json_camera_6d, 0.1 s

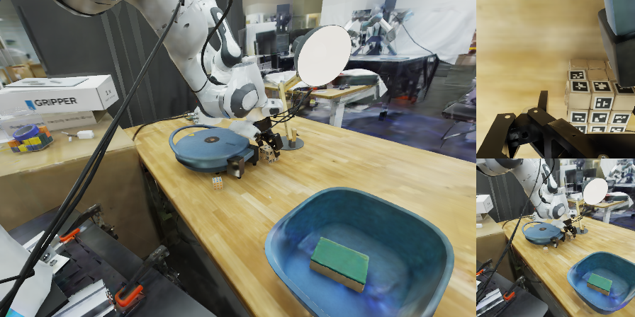R 124 -24 827, 32 75 58, -58 -33 74, 84. Camera 423, -6 -87 -48
{"arm": {"position": [0.124, -0.024, 0.827], "rotation": [-0.748, 0.575, -0.330, -0.582, -0.331, 0.742], "gripper": 0.084}}

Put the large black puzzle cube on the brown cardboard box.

{"arm": {"position": [0.124, -0.025, 0.831], "rotation": [-0.755, 0.576, -0.314, -0.578, -0.357, 0.734], "gripper": 0.084}}
